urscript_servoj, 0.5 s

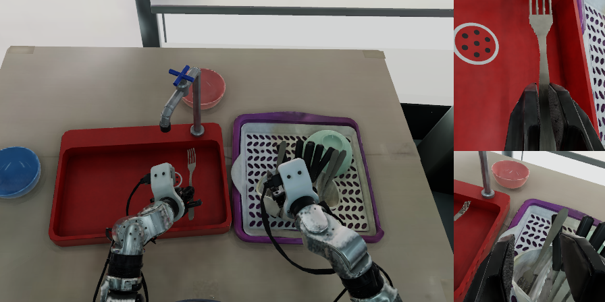R joints -46 -57 7 -20 77 60 -24, 385 -152 205, 90 23 -38, 31 -94 16, 38. L joints -50 8 4 15 -64 61 38, 411 33 67, 69 -36 -62, -1 -87 49, 10. Camera 12 2 885, 52 -6 -85, -3 -100 6
servoj([-0.7959, -0.9978, 0.1279, -0.3524, 1.3406, 1.0433, -0.4199]) # right
rq_move(138) # right
servoj([-0.8690, 0.1469, 0.0734, 0.2562, -1.1135, 1.0677, 0.6675]) # left
rq_move(225) # left

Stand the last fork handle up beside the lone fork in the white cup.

servoj([-0.4799, -1.0714, 0.1835, -0.5926, 0.8199, 0.5938, -0.1046]) # right
rq_move(137) # right
servoj([-0.6980, 0.1934, 0.3119, 0.1103, -1.3789, 1.1148, 0.4691]) # left
rq_move(255) # left
